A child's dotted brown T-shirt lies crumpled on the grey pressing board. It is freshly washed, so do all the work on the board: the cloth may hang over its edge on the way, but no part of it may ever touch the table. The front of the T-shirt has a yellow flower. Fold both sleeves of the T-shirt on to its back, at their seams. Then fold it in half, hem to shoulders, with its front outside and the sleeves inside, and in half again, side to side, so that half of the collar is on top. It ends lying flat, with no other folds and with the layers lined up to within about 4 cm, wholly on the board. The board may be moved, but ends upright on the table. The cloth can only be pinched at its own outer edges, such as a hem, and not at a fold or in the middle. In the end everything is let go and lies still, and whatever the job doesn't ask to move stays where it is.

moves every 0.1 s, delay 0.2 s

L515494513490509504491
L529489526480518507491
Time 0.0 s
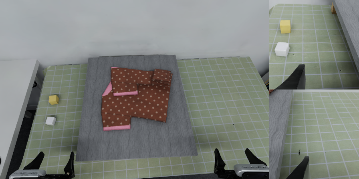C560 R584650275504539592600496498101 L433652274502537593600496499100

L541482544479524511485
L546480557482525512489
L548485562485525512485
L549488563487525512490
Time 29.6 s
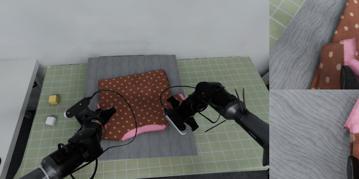C560 R537658305472596494442488581012 L468647311491574566584469545012

L514510505498505507490
L511509502498503506490
L508508501499502505490
L507506501499502504490
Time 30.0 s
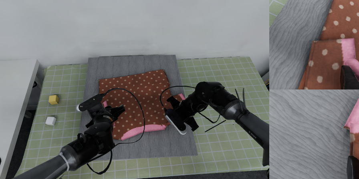C560 R537658305472596494442488581012 L473651314490575565589478540012

L506506501499502504490
L507506501499502504490
L506506501499502504490
L505503500499502503490
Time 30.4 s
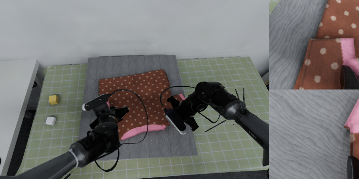C560 R537658305472596494442488581012 L475654315487575564590482539012

L503501500
hold
hold
hold
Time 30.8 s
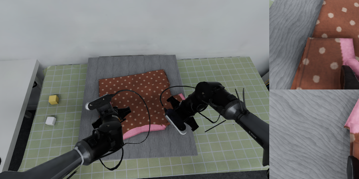C560 R537658305472596494442488581012 L477655316486576564591485538012

hold
L500499499499500500514
L500499499498500500514
L501484495498504498518
L501469491499508497509
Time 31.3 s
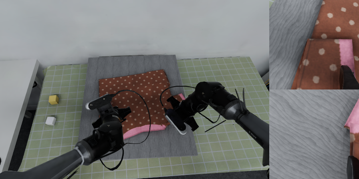C560 R537658305472596494442488581012 L477655316486576564592486537023

L501466487497514498500
L502469485496518500500
L500482484493523503500
L500490484491527505500
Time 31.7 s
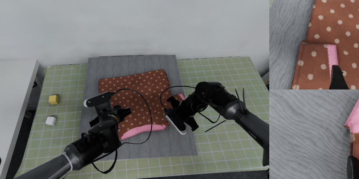C560 R537658305472596494442488581012 L478646312495578562596487525032

L500495485491530506500
L502497486492532506500
L503498487493533505500
L503498487494534504500
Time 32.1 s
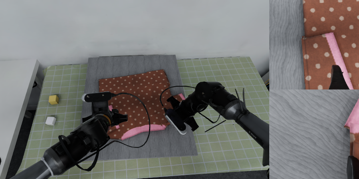C560 R537658305472596494442488581012 L477644307504584554600496500032

L503498487494534503500
L503497487494534502500
L503497487494534501500
L502495487495534501500
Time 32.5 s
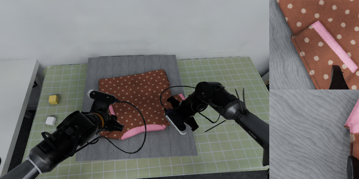C560 R537658305472596494442488581012 L477645302516590541593500462032

L502495487496535500500
L502495486496535499500
L502497486496535498500
L502498487496535497500
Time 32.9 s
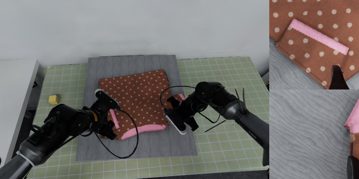C560 R537658305472596494442488581012 L477645298527593525571498430032

L502502488496534496500
L502505488496534495500
L502517489493532494500
L501528489491531494500
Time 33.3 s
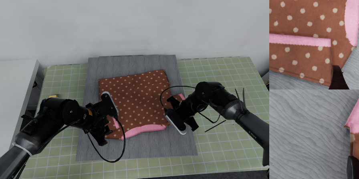C560 R537658305472596494442488581012 L477645293535593507538493408032

L501522493493520496500
L501511497496509497500
L501502499
hold
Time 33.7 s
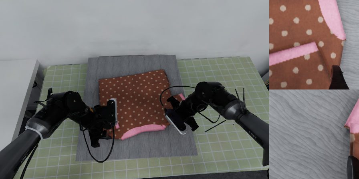C560 R537658305472596494442488581012 L477652291538592488507485401032

hold
hold
hold
hold
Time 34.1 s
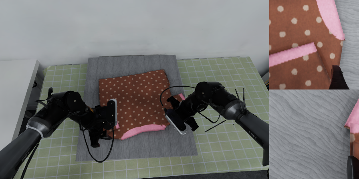C560 R537658305472596494442488581012 L477652291539591487506484402032

hold
hold
L503511497498501500500
L506520495496502501500
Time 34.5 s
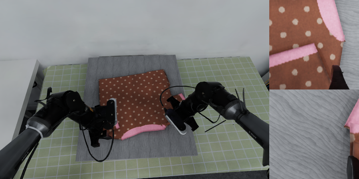C560 R537658305472596494442488581012 L478652291540591487507483402032

L507524494496503501500
L506523497498502501500
L504519499
L503515500
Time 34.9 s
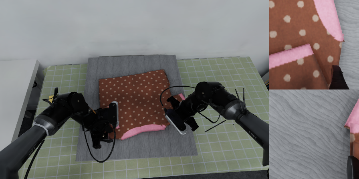C560 R537658305472596494442488581012 L478657289539590482506477403032

L502511500
L503509501
L502510501
L502511500501501500500
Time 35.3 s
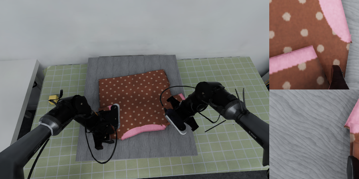C560 R537658305472596494442488581012 L479661289539590481506477403032

L502511500
L502510500
L501507500
L501507500
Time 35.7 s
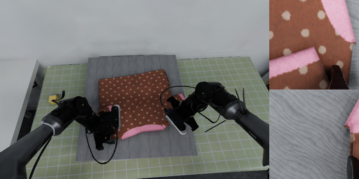C560 R537658305472596494442488581012 L479663289539590481506477403032

L501506499
L500506499
L500507498
L500507499
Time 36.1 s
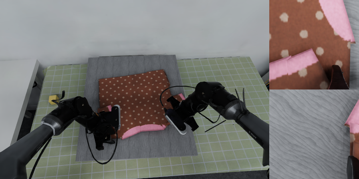C560 R537658305472596494442488581012 L479663289540590482505478403032

L500506498
L500506498
L500506498
L500506498
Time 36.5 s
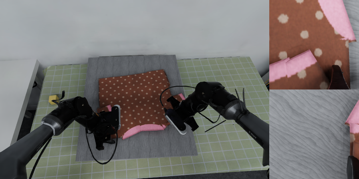C560 R537658305472596494442488581012 L480663289540590482505478403032

L499506498499501501468
L499506498499501501468
L499505496498501501482
L499504496499501501489
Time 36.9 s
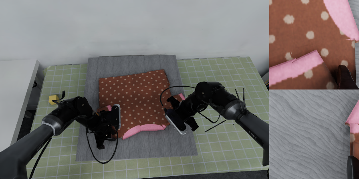C560 R537658305472596494442488581012 L480664290540590484506480402015

L499504496499501501489
L499504497499501501489
L499504497
L499504497
L499504496
L499504497
L499504497
L499504496
L499504497
L499504497
R500494501498505504490 L496493500505502498490
R501487502496509507490 L494482504512502494490
R501480503494513510490 L492472508518502492490
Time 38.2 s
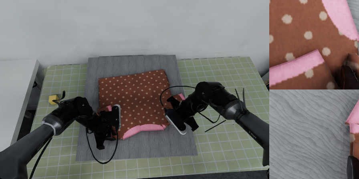C560 R537658305472596494442488581012 L480664290540590483505479402012

R501477504494514511490 L491463513521501491490
R500472506496514511490 L492457519523500491490
R500469509498514511490 L492454521523499492490
R498461515503514512490 L492449527524497492490
